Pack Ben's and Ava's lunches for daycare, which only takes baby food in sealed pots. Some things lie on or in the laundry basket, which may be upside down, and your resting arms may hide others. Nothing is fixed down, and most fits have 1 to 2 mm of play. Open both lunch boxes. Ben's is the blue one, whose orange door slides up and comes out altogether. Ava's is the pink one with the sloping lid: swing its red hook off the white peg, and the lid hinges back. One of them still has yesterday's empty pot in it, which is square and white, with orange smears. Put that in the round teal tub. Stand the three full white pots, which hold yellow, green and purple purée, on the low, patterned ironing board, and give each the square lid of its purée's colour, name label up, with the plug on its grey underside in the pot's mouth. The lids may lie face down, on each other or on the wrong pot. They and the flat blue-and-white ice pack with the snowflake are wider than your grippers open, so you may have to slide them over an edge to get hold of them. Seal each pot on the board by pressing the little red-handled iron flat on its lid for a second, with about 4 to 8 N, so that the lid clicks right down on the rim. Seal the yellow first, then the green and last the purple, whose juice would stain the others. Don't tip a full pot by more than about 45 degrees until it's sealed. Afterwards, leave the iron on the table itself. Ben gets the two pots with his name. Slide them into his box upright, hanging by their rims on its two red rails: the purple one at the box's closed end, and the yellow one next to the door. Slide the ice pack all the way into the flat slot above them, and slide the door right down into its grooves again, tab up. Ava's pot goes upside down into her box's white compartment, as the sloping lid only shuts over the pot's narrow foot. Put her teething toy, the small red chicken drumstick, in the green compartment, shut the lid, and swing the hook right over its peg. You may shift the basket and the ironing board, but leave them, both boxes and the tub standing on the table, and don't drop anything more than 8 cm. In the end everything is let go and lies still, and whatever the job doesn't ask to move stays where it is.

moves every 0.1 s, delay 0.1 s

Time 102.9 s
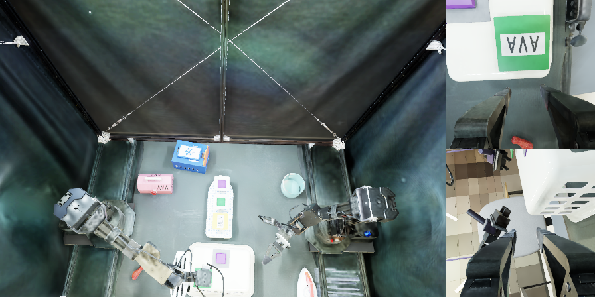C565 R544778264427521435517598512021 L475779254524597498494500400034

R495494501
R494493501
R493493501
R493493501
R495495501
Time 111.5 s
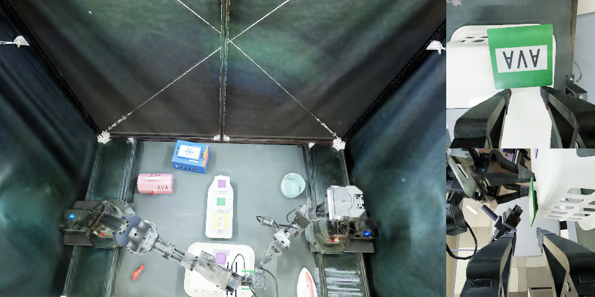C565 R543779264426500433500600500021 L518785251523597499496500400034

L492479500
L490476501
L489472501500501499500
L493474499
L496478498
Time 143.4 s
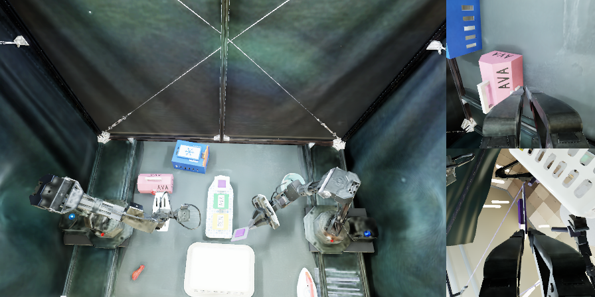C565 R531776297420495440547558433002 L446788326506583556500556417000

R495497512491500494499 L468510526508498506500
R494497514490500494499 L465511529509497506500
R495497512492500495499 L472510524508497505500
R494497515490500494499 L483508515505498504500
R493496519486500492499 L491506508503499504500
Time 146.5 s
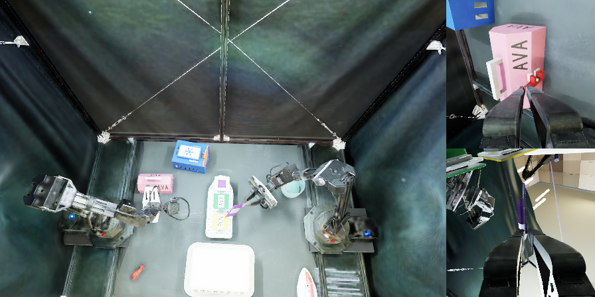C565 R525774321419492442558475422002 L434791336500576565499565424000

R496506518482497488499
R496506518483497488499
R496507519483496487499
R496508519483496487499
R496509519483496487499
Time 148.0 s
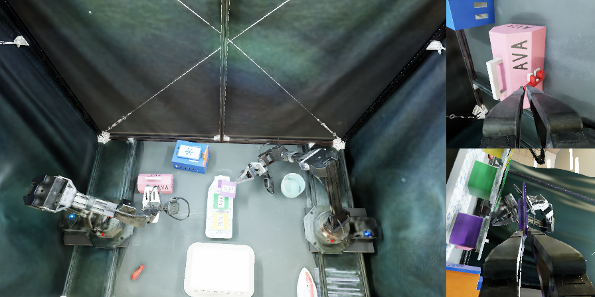C565 R519784345424495435524405479002 L434791336500576565499565424000

R496506515489496488499
R497506513491497490499
R498503508494498494499
R499503506495499494499
R498502506495498494499
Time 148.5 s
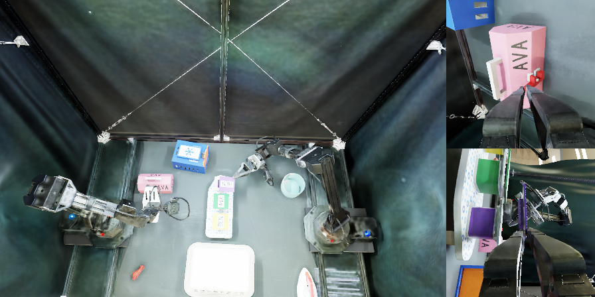C565 R518787351427497432509401494002 L434791336500576565499565424000

R498503507495498494499
R498503508495499494499
R499503508495499493499
R499501506496499495499
R499501504498499497498
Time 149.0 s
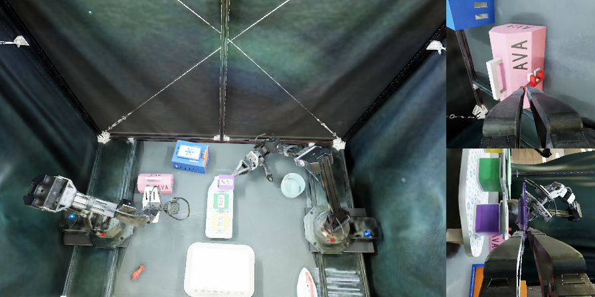C565 R517788354428499431500400501002 L434791336500576565499565424000

hold
hold
hold
hold
R497504498
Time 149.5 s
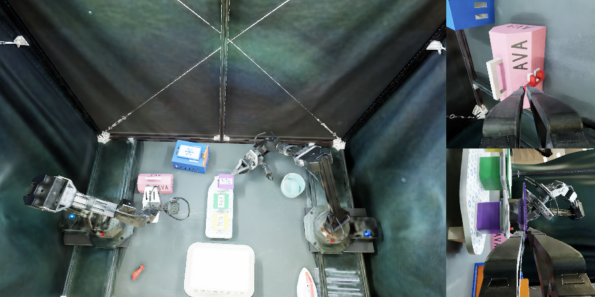C565 R517788355428500431499400502002 L434791336500576565499565424000

R494509497501499501499
R494512497
R495511497
R496505497
R497502497
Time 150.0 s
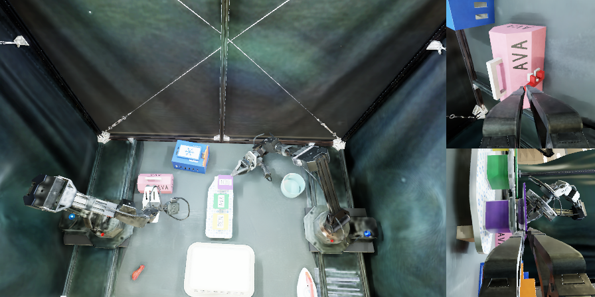C565 R516792355428499430499400502002 L434791336500576565499565424000

R498500498
R498500499
hold
hold
R499500499500501500514
R499500499500501500510
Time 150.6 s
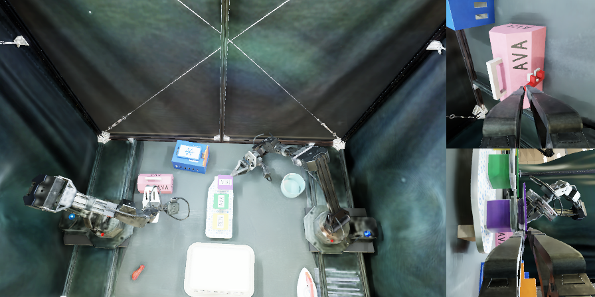C565 R516792355428499431499400502004 L434791336500576565499565424000

R499500499500500500507
hold
hold
hold
R505500504
R511500509
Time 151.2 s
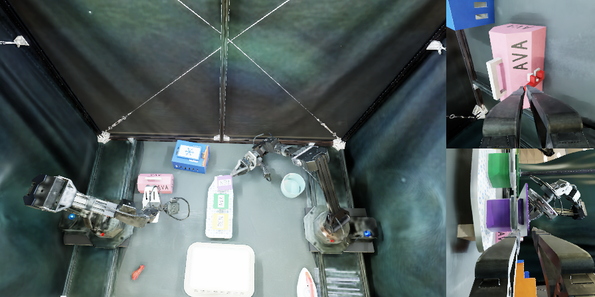C565 R516792355428499431499400502011 L434791336500576565499565424000

R514498508500501500488
R514496505501501500488
R510495491
R505493476
R502493471
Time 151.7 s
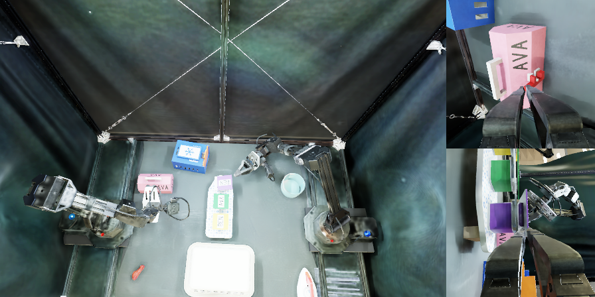C565 R520792354428499431499400502000 L434791336500576565499565424000

R500494468
R500496480
R500496491
R500499500
R500502503
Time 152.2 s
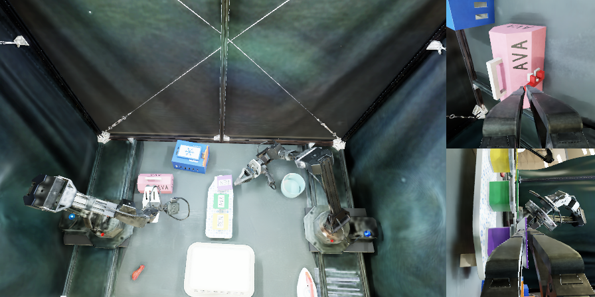C565 R520791345428500430499400502000 L434791336500576565499565424000

R496501503
R493501503
R489501503
R488502502
R488502501
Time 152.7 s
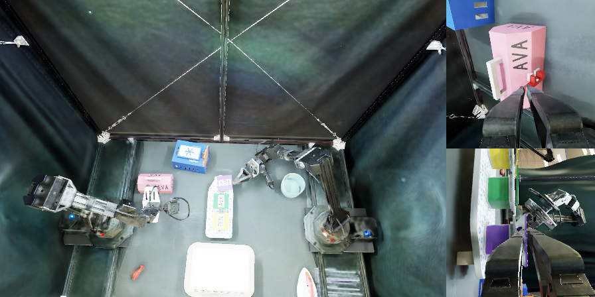C565 R517791346428500431500400501000 L434791336500576565499565424000

R488501501
R492501502
R496501502
R499499503
R501497504
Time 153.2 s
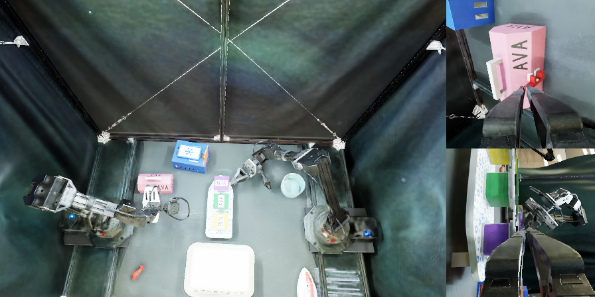C565 R515791346428500431500400501000 L434791336500576565499565424000

R506495503
R510493503
R513492502
R511493503
R510494502
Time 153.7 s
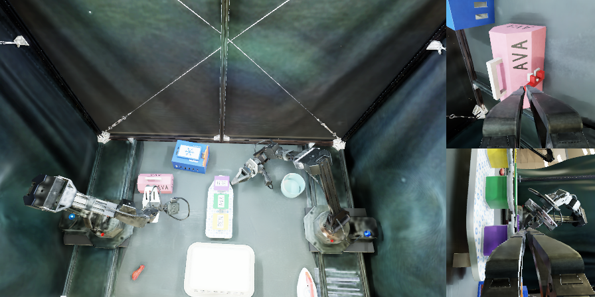C565 R517791346428500430499400501000 L434791336500576565499565424000

R509494501
R510494501
R511494502
R511494502
R508495502
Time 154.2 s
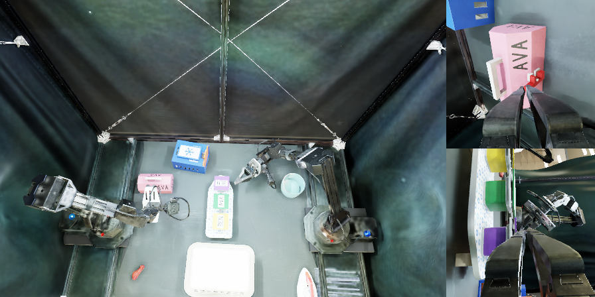C565 R520790346428500430499400502000 L434791336500576565499565424000

R505495502
R503497501
R503497501
R502496501
R502496502
R502497502
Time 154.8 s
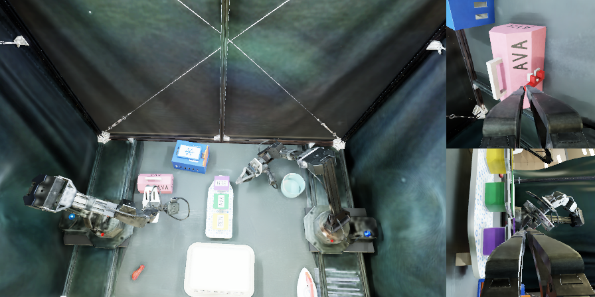C565 R521789346428500430499400501000 L434791336500576565499565424000

R502499501
hold
hold
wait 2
R500486498505495502540
R501472496511489505540
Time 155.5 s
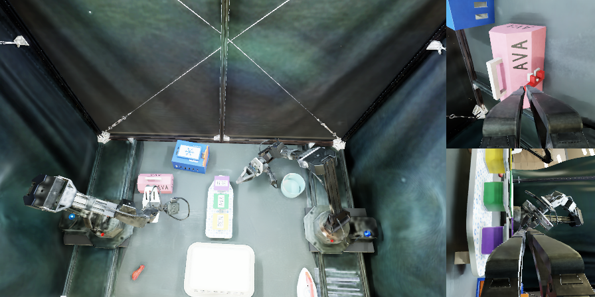C565 R522788346429500430500400500010 L434791336500576565499565424000

R507472485514485506529
R514480474515485506510
R510490477510489504500
R513496474510489503500
R517499468512487504500
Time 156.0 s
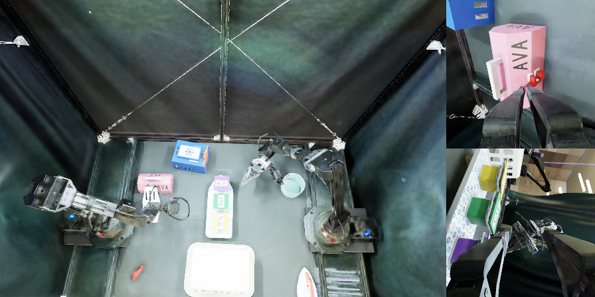C565 R527779339442510419509402482039 L434791336500576565499565424000

R521500463514485505500
R522501462515484505500
R522503462515484505500
R522504463515484505500
R522504464515484504500
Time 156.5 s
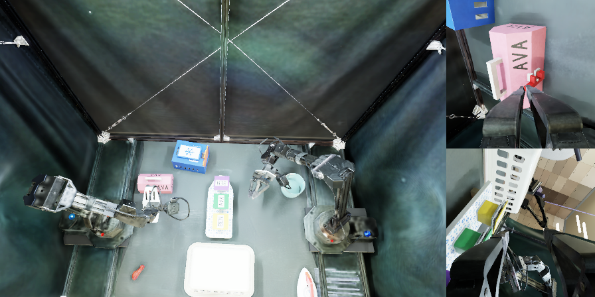C565 R536779325458523412523409465039 L434791336500576565499565424000

R522505463515484504500
R523505463514484505500
R523505465515485505500
R523505464515485505500
R522505465515485505500
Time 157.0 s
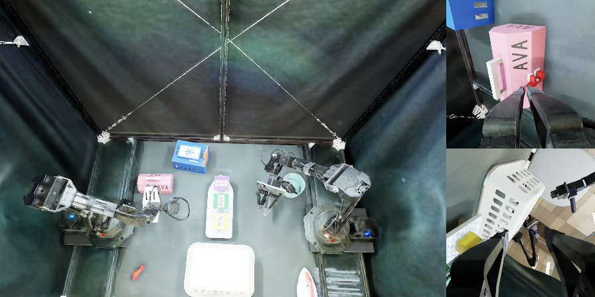C565 R546779310476541412541422452039 L434791336500576565499565424000

R522505465515484505500
R523505465515484505500
R523506466515484505500
R523506466515484504500
R522506467515484505500
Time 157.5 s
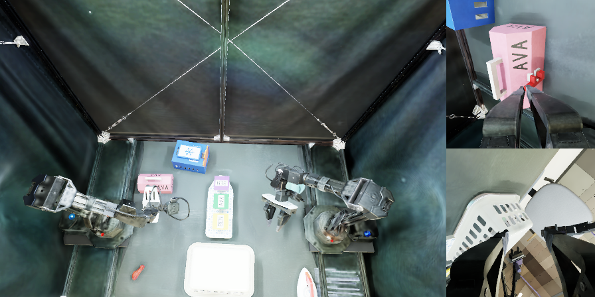C565 R557779293492561422561440447039 L434791336500576565499565424000

R522506467515484505500
R522506467514485504500
R522506467515485504500
R522505467515485505500
R522506467515484505500
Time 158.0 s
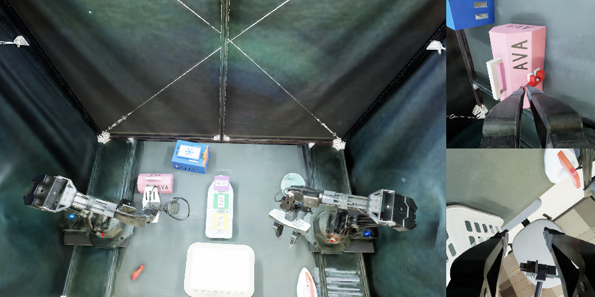C565 R567779278501578437577459451039 L434791336500576565499565424000

R521506468515485504500
R521506468515484504500
R519504467515484505500
R517502467515484506500
R516503467515484506500
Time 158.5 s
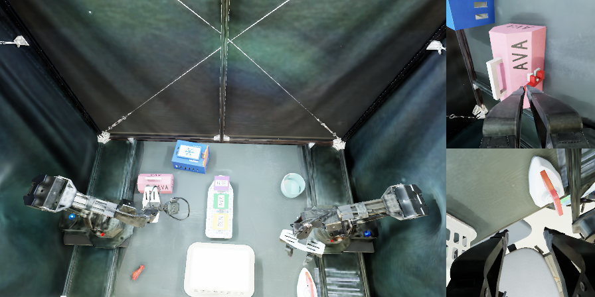C565 R578779264507590458589475463039 L434791336500576565499565424000

R514503467515484506500
R515503465516484506500
R515503464516484506500
R509502474510488505500
R506504477509489504500
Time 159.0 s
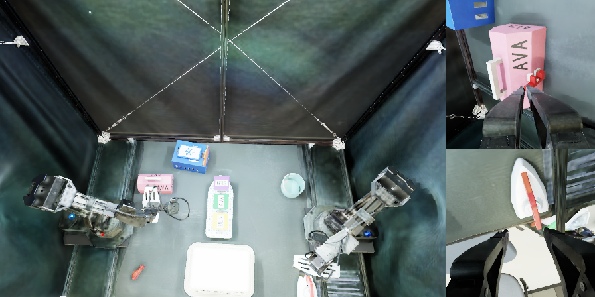C565 R588780251507598479597489480039 L434791336500576565499565424000

R504505478509491504500
R508505475509490504500
R506504480507492503500
R502509487507493503500
R499511491506494503500
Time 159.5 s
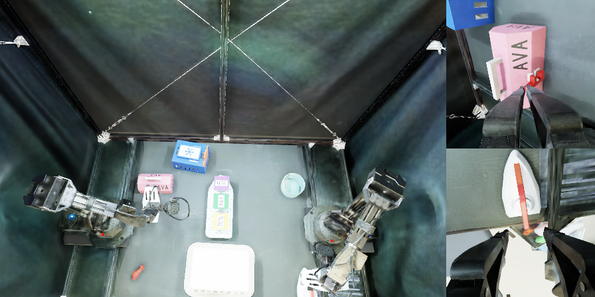C565 R591782245504599489599495488039 L434791336500576565499565424000

R499511491505494503500
R498511492505495502500
R498511492504495502500
R498511492504495502500
R499511493504496502500
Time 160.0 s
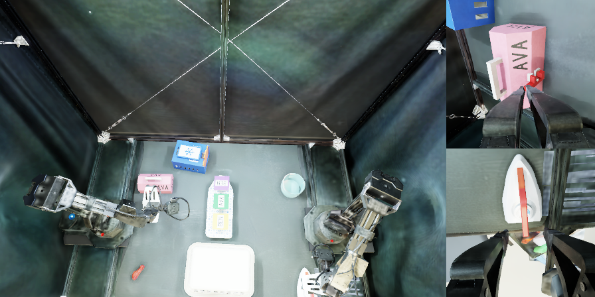C565 R591786244501600496600499495039 L434791336500576565499565424000

R499509494504497501500
R499507494503497501500
R498505494
R498503494
R498503494
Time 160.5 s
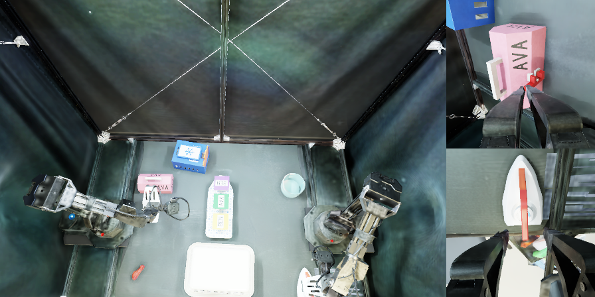C565 R591787244500600499600500497039 L434791336500576565499565424000

R498503494
R499502495
R499501497
R499500498
hold
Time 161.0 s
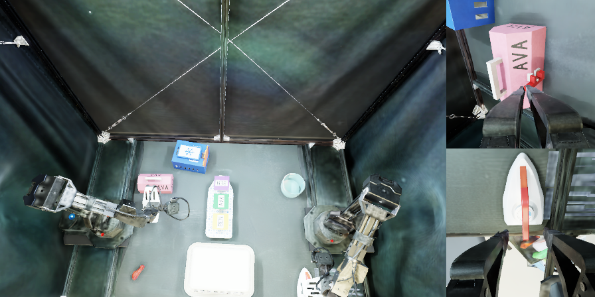C565 R591788243500600500600500498039 L434791336500576565499565424000

hold
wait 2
R501513503
R502525507501500499500
R503529508
R502527509
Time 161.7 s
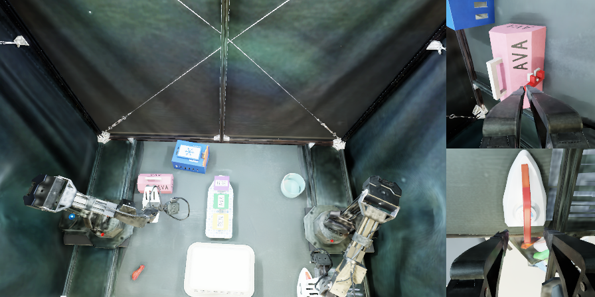C565 R591793242499600499600501498039 L434791336500576565499565424000

R502523507
R502522507
R502515506
R501509506
R502504505501500500485
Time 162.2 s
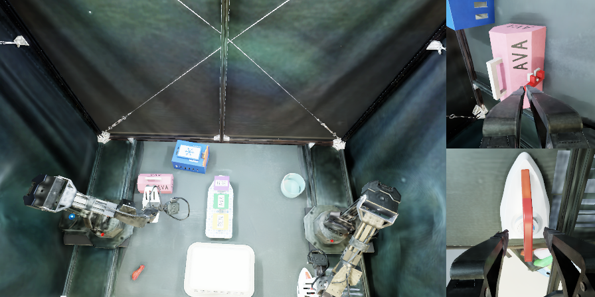C565 R591799242499600499600501498039 L434791336500576565499565424000

R502502503501500500485
R502502503501499500466
R502502504501500499474
R502503504501500499488
R502503504501500499491
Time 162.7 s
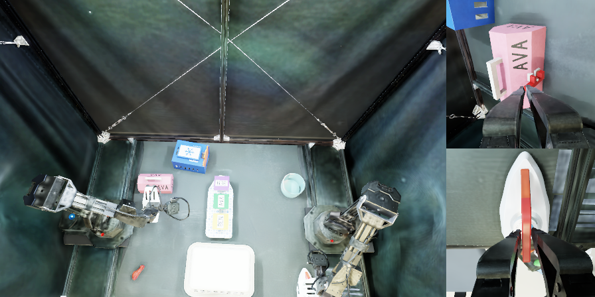C565 R591799242499600499600501498009 L434791336500576565499565424000

R501502504501500499491
R501502504501500499491
R500490504500501500491
R499478503
R499472502
R499471498499500500491
R499480497
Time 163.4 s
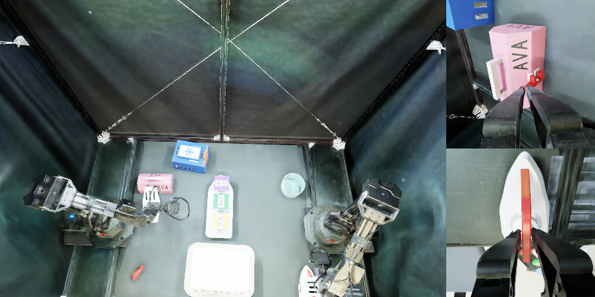C565 R592794244500600501600500498009 L434791336500576565499565424000

R499488497
R498493497
R498494496
R497494496
R497494496
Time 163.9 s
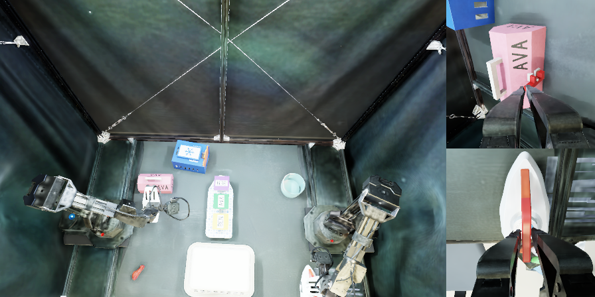C565 R592791244501600501600500498009 L434791336500576565499565424000

R498496498
R499498499
R499498499
hold
hold
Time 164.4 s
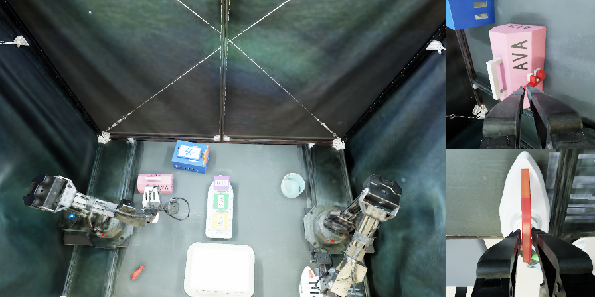C565 R591790243500600499600500498009 L434791336500576565499565424000

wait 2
R490482507500492500491
R481464514500484500491
R472453519500480500491
R470451521500480500491
R470462521500483500491
R471471521499485500491
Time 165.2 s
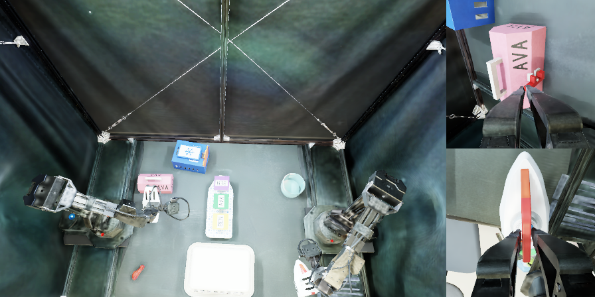C565 R581773251500600499596500528009 L434791336500576565499565424000

R471478520499487500491
R469484521499487500491
R468490522500486500491
R467494522500487500491
R466497522500487500491
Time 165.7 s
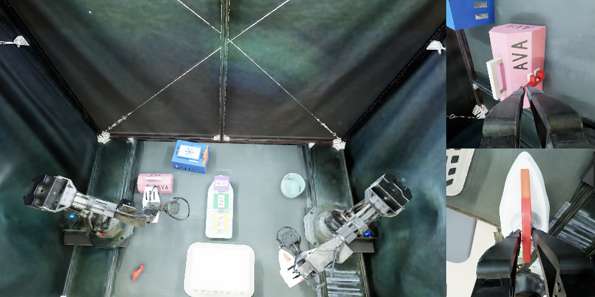C565 R567766261501600498587500550009 L434791336500576565499565424000

R465499523500486500491
R466501522500487500491
R466501522500487500491
R465500522500486500491
R466500521500486500491
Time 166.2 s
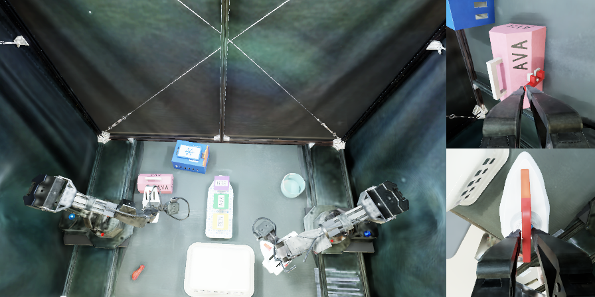C565 R554765270501600498574500567009 L434791336500576565499565424000

R466500522500487500491
R465500522499486500491
R466500522499487500491
R465500522499487501491
R465500523500486501491
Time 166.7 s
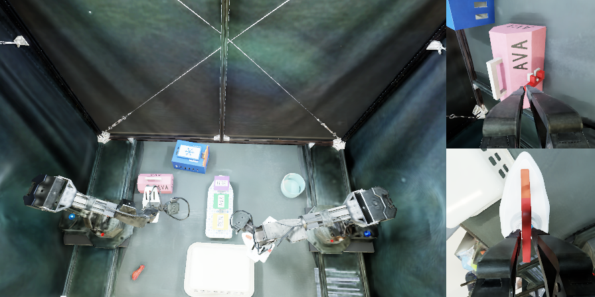C565 R538765281503600498555500584009 L434791336500576565499565424000

R465500522500486501491
R465500522500487500491
R465500523500487500491
R465501523500486501491
R465503525500486501491
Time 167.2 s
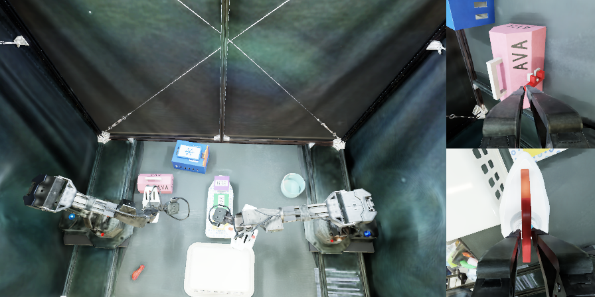C565 R524766291504600498534501594009 L434791336500576565499565424000

R465505524499486501491
R467505521499488501491
R477503515500492502491
R482503511500493502491
R483503509500493501491
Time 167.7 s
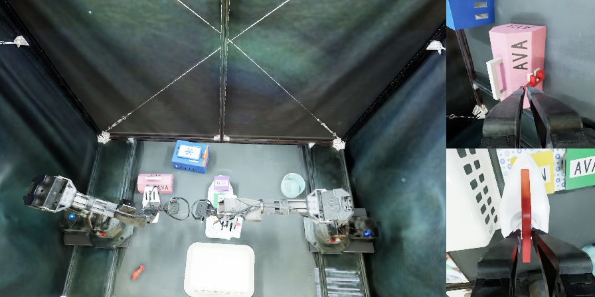C565 R513769299505600498518501598009 L434791336500576565499565424000

R484504509500493501491
R486503509500495501491
R489502508500496502491
R490501505500497502491
R491499505500497502491
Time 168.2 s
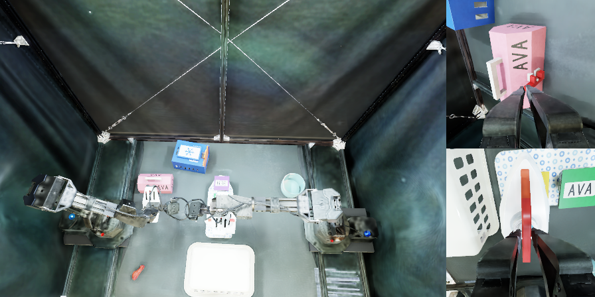C565 R507772303506600498509502600009 L434791336500576565499565424000

R491499505500497502491
R491499505500497502491
R492499504500497502491
R495498502
R497497501
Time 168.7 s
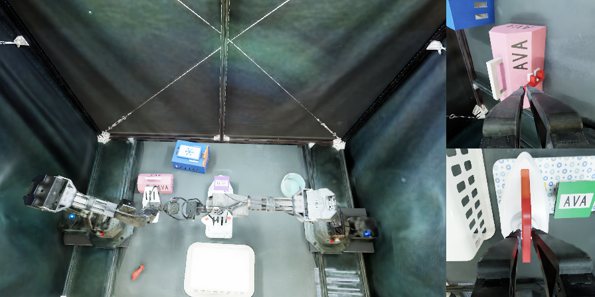C565 R505774305505600498504502600009 L434791336500576565499565424000

R497495500
R498496500
R498496500
R498496500
R499496500
R499496500
R499496500
R499498500
R499496500
R500497500
R500498500
R500498500
R500497500
R500498500
R500498500
hold
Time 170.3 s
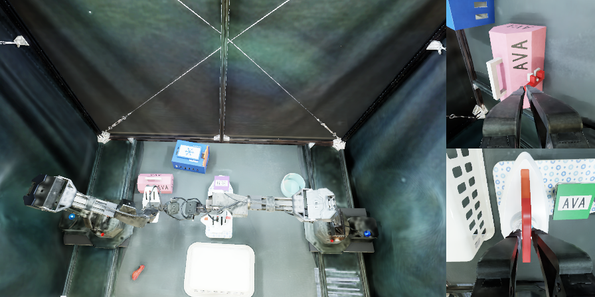C565 R504773305504600498504502600009 L434791336500576565499565424000

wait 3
R502508501500500498491
R504514501500500496491
R504517501500500495491
R505520501500500495491
R505523501500500495491
R505524500500500495491
R504523500500500496491
